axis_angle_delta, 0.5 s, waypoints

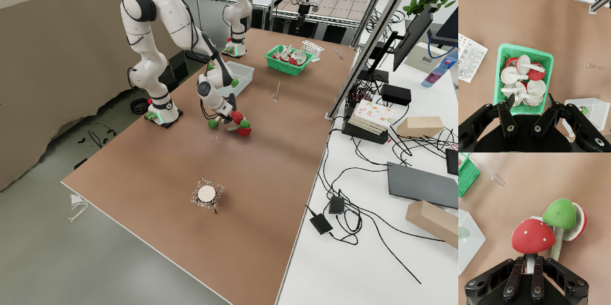R 416 -396 66, 11 47 -88, 55 -76 -33, 19. L 534 479 287, 0 -22 -98, -1 -98 22, 81. Camera 851 -1144 874, -31 51 -80, 87 48 -2

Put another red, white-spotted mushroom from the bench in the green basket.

right position: -1.9 1.0 9.5; rotation: 0.61 0.75 -0.26 1.8; gripper: 0.0
left position: -1.7 0.3 0.7; rotation: -0.96 0.01 -0.27 3.6; gripper: 8.0
